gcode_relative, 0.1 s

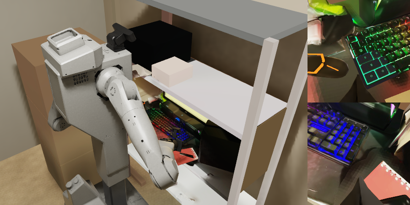R 363 -243 60, 78 25 -58, 41 -90 16, 0. L 384 241 66, 77 -26 -59, -33 -95 -2, 0. Camera -569 -1244 1307, 49 67 -56, 81 -59 0

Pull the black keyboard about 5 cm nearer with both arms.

T1 G91 G1 X1.7 Y2.7 Z-1.2 A1.1 B1.1 C-1.0 S0.0
T2 G91 G1 X0.0 Y-0.6 Z0.6 A-0.3 B0.0 C0.0 S0.0
